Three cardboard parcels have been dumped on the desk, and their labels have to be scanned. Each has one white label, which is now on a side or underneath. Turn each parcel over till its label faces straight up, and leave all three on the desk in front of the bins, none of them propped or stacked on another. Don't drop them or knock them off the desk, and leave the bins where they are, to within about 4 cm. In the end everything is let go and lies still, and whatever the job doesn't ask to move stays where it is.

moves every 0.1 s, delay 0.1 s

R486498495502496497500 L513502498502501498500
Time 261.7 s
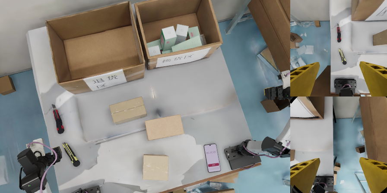C578 R661811324486588546596502527095 L379811244486588545596501528095

R472496490504493495500 L526504495503502497500
R470495487505493495500 L528504495504502496500
R466489484508492493500 L531500494506501496500
R467489484509492493500 L532499495508500495500
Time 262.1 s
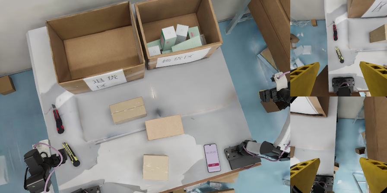C578 R653811322486588546594497534095 L386813242490589545597498524095

R462492484509491492500 L536503495508500494500
R461493484509491492500 L537503494508500493500
R463493484510491492500 L536502494509499493500
R467494485510493493500 L533502495509499493500
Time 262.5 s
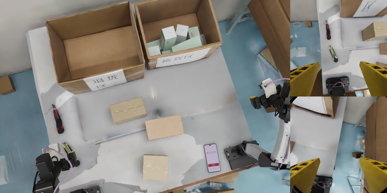C578 R640809316486585551587486547095 L398815239497587550598492520095

R468495484511493493500 L532503494509499493500
R468496483512492493500 L531503494509498492500
R472496485511493494500 L527502495508498493500
R473495486512493495500 L527502495508498492500
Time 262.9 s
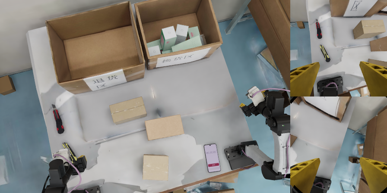C578 R626809309484581556577475558095 L410818236506584555598484514095

R472496486513493495500 L528503495509499491500
R476497488511494496500 L524503496508498492500
R477497487512494496500 L524502495509498491500
R476496487514494496500 L525501496510498491500
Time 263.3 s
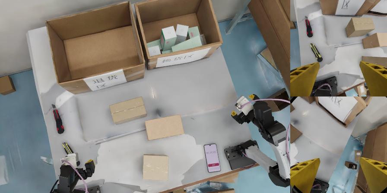C578 R615810302479576561566465567095 L420821232515580558597476509095

R479498489512494497500 L520501498508498492500
R478497488513494497500 L520501497508498491500
R477496489514494498500 L521500498510498489500
R478497490512495499500 L520502498508499491500
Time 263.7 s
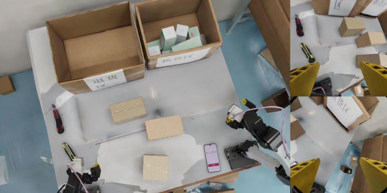C578 R606811296475572565553454571095 L429823228524575562595468503095

R479497489513495499500 L520500498508499490500
R478497488514495499500 L521498499509498489500
R479497488513495500500 L518499499509498490500
R479497488513495500500 L518499498508498489500
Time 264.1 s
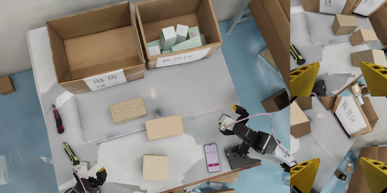C578 R595813288466566567536443574095 L438826223535569563591460493095

R478496487514495501500 L519498499509498487500
R479496486513495501500 L517497500508498488500
R477498484513495501500 L519497498508498488500
R476498483514495501500 L520496498508498487500
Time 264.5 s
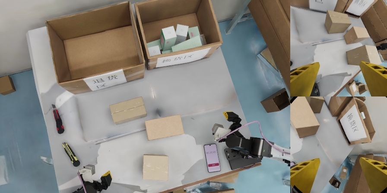C578 R589814282461560570527435571095 L443829221542564565588453489095

R477498483513495501500 L519497498508498488500
R477499481513495501500 L518497498508498487500
R477498479514495502500 L519495497508497486500
R478498479513495502500 L518495496508498486500
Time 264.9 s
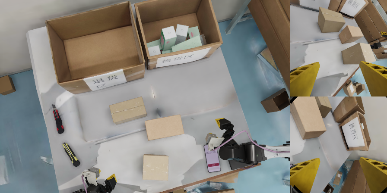C578 R580816274454554571515426566095 L450831217550557565583447482095

R479499477513495502500 L518495495507498486500
R479499476514495503500 L517495495507497485500
R479499474513494503500 L517495494507497486500
R479501472514494502500 L517495491506498485500
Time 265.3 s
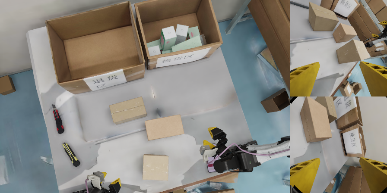C578 R572818264447547571505419558095 L457833213558549565577441475095

R479500471514494502500 L516495491506497485500
R480501469514494501500 L516495490506498485500
R481501468515494501500 L515496489506497485500
R482501468515494501500 L514495488505497485500
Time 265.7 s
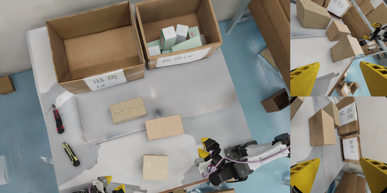C578 R565821252440540569497412548095 L463835207566540564569435468095

R482500467514493502500 L514496487505497485500
R488497479511496503500 L509495494504496488500
R490496481510497503500 L506495495503496489500
R491496482510498503500 L505493494502496489500
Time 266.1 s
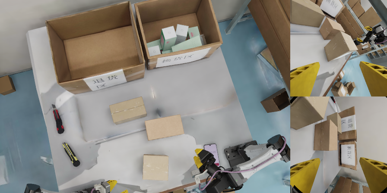C578 R559824242434534567491408537095 L468837201571530563562431463095

R491498480510497501500 L505496492502497490500
R492497481508497502500 L505498493502498492500
R494493486506498503500 L503498497502497493500
R495490489505499504500 L502496498502497494500
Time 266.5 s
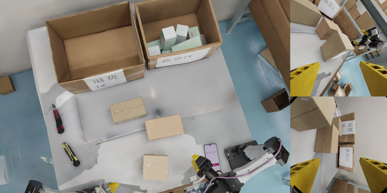C578 R557827235431531566486405530095 L470837198574524563557427461095

R495490490505500504500 L501497497501497495500
R495490491505500504500 L500498497501497496500
R495490491505500504500 L500499498501498497500
R496490492504500504500 L500500499501498497500
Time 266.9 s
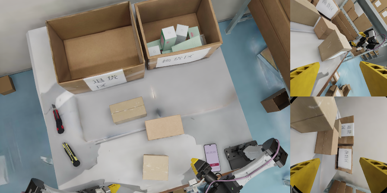C578 R555827232430529565485405526095 L471836196575521563554425461095

R496490491504499503500 L500500499501498497500
R497490493503500504500 L500501499502498497500
R498490496503500504500 L499500500501498498500
R499490498502501504500 L498500502501497499500
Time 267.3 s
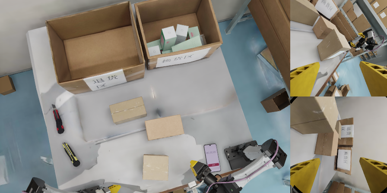C578 R555827230429528564485404524095 L472837195576520563552424461095

R499490499502501504500 L498498502501497499500
R500490500502502503500 L498498502
R500490500502502503500 L498498502
R500491500502502503500 L498498502
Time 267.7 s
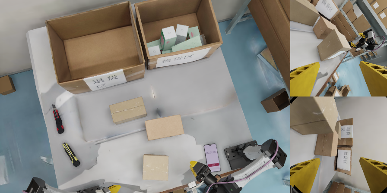C578 R554827230428527564485404524095 L472837195575519563552425461095

R501492500502502504500 L499498502
R501492500502502503500 L499498502
R501492500502502503500 L499498502
R501492501502502503500 L499498502
R501492501502502504500 L499498502
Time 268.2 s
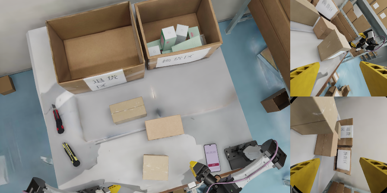C578 R554827229428527564485404523095 L472837195575519563553425461095

R501492501502502504500 L499498502
R501492501502502504500 L499498502
R501492500501501504500 L499498502
R501492500501501504500 L499498502
R501493500501501503500 L499498502
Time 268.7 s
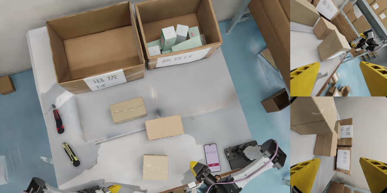C578 R554826229428526565486404523095 L471837195575519564553424461095

R501494501 L499499501
R501494501
R501495501
R501495501
R501494501
R501494501
R501494501
R501494501
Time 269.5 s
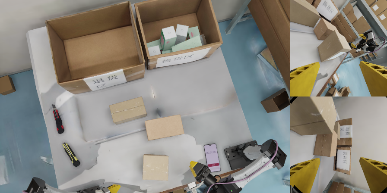C578 R554826229428526565486404523095 L471837195574518565553424461095

R501494501
R501495501
R501496500
R501497500
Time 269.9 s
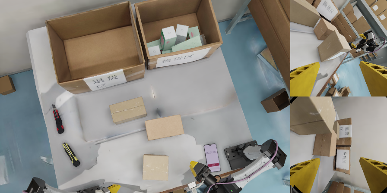C578 R554826230429524566487403522095 L471837195574518565553424461095

R501497500
R500497500
R500498500
R500498500
R500498500
R500498500
R500498500
R500498500
R500498500
R500498500
R489505494504499497500 L512503505497506502500
R477512487508497494500 L523506509493511504500
R477513487508497494500 L523505508493511504500
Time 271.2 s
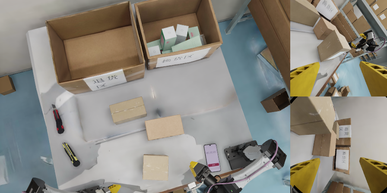C578 R553825229428523566487403520095 L472837197574520564553424462095

R472519485510496492500 L530507502493518504500
R469519486511496491500 L537507500492523504500
R470518487510496492500 L534503502492520502500
R467520486511496491500 L536501500491524501500
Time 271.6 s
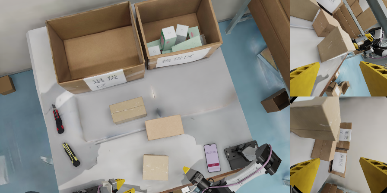C578 R545831224427522565478403508095 L478842204576530557556425465095

R466519485511495491500 L538495499491527498500
R469517487510495492500 L533490501493523496500
R471518488509495492500 L531490499494523496500
R474516490508495493500 L528489496495523495500
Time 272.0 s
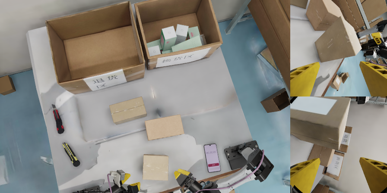C578 R537836220427520565470405496095 L485847208581540542555424465095

R475515490506495494500 L526485500496520494500
R477515491505495494500 L523485500497518494500
R482512493503496495500 L519484497499515494500
R484511493502496496500 L516484498499513494500
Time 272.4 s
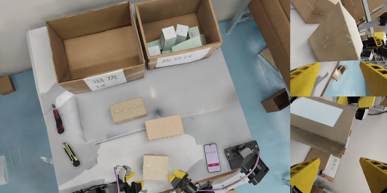C578 R532839218426518565465407487095 L489849210586544528551422464095

R486512494502496496500 L514484500500511494500
R486514495502496496500 L513486503500509494500
R485515495502496495500 L513486503500509495500
R485514495502497496500 L513486503501509495500
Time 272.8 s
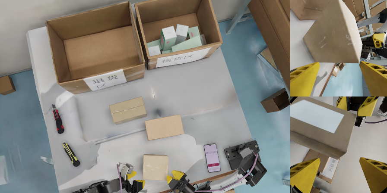C578 R529840216425518564463409483095 L491850210588544519548420464095

R485514495502497496500 L513485504501509494500
R488512496501497497500 L511486503501507494500
R491511498500497497500 L509486502502506495500
R492509499499497497500 L507486502502504495500
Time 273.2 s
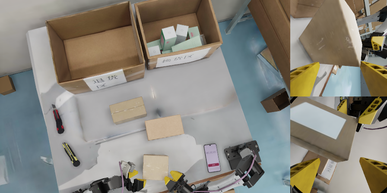C578 R527841215425517564462410480095 L493849211589544515546419463095

R493510499498498498500 L507486502503503495500
R493510499498498498500 L507486502503503496500
R494510499498498498500 L507487502503503496500
R494510499499498498500 L507487502503503496500
R494510499499498498500 L506487502502503496500
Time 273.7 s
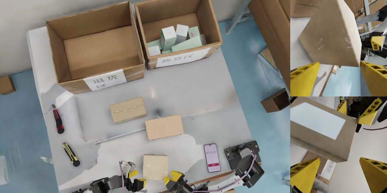C578 R527841215425517564462410480095 L493849211589543514545419462095

R494510499499498498500 L506487502502503496500
R494511499499498498500 L506487502502503496500
R494511499499498497500 L506487502502502496500
R495510500499498497500 L506487502502502496500
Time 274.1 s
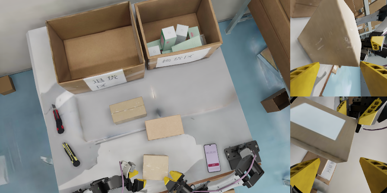C578 R526842215425517563462410480095 L493849211589543514545419462095

R496508500499498498500 L506489502502502496500
R496508500 L505492502502502497500
R496508500 L504492502502502497500
R496508500 L504492502502502497500
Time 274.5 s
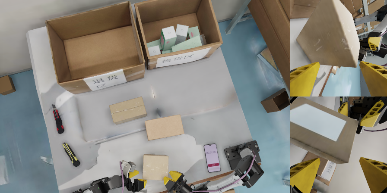C578 R526842215424518563462410480095 L494848211590543513544419462095

R496508500 L504491502502501497500
R497508500 L504491502502501497500
R497508500 L504491502502501497500
R497508500 L504491502502501497500
R497508500 L504491502502501497500
R497508500 L504491502502501497500
R497508500 L504492501502501497500
R497508500 L503494501
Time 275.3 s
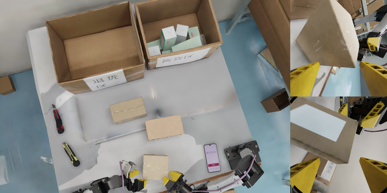C578 R526842215424518563462410480095 L494847211590541513543419461095

R498507500 L502498500
R499504499
R500502500
hold
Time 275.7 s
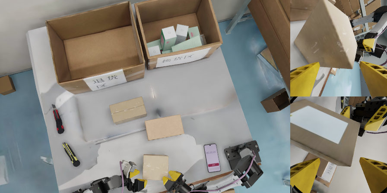C578 R525843215424519562461410480095 L495846211591540514542419460095

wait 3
R493501500499500500500 L510498499
R486500500498499501500 L520496498500501498500
R485498498497499502500 L520490497501501496500
R487494496495498504500 L515485496501502494500
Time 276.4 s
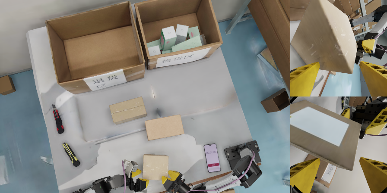C578 R523845216424520562460411480095 L499846211591540512542419459095

R489490495494498506500 L510480496502502492500
R487488494492498507500 L512476495502503490500
R481488489492496508500 L506475488502500490500
R475487484492495508500 L500475481502497490500
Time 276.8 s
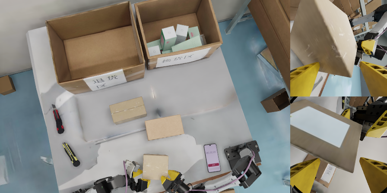C578 R523845216424520562459411479095 L499846211591540513542419460095

R467486477491493508500 L492475472501493489500
R461485472489491509500 L486475467500491489500
R458485468488489510500 L484476467499489489500
R457484466488487510500 L482476471498485489500
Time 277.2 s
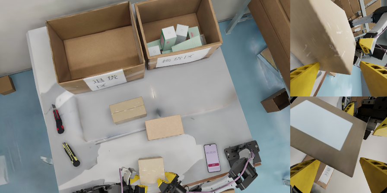C578 R518845212424519562459412476095 L494846203590540519544419461095

R456483464488486510500 L480478475498482489500
R455482461487485510500 L478480479497479490500
R456480460487485510500 L476485486497476491500
R457480458487484510500 L474488493497473493500
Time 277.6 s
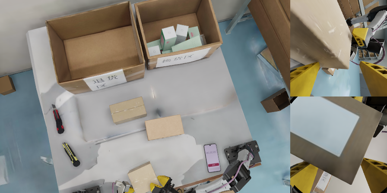C578 R508846207420520557460412474095 L488845187589540523545418465095

R461479459487484510500 L475490500498472493500
R465478459488484510500 L475491506499471494500
R475474465488486510500 L482489514500475494500
R483470470488487511500 L489488521501479494500
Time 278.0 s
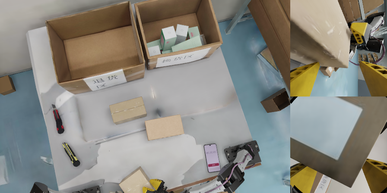C578 R498846202417520552462411474095 L482844178586539533548416475095

R484467474485489511500 L489487525499483493500
R479463475481489512500 L485488524498486493500
R471457480474489512500 L477482527493487491500
R466454483468489513500 L472478531489489489500
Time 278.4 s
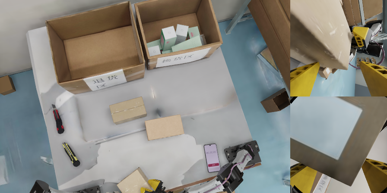C578 R497844203417521552461411475095 L480843180585538536546413482095

R463453487464488513500 L470475537487491489500
R462454488462488513500 L470475537485494489500
R463457489461487513500 L473477537487498490500
R463459487461486513500 L476477533489502491500
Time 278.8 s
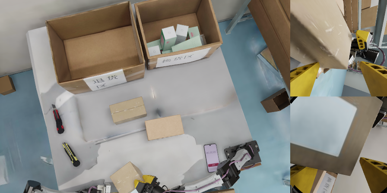C578 R489837212420529552460409490095 L471836190587534536537407500095

R471465475465485514500 L486477520494504492500
R472468473466485514500 L489478514496510492500
R472473475466485512500 L490477513496516492500
R474476476470487512500 L492474513498513490500
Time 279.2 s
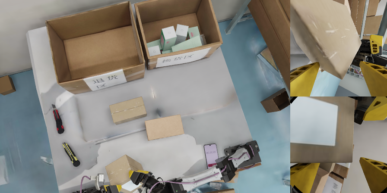C578 R483831220420537546462408508095 L462836203584540537538409515095

R472478486469488512500 L496479507496519490500
R474483495471490510500 L504482498492528489500
R476484493474491510500 L505481498493524489500
R476488503474493509500 L506482501493525486500
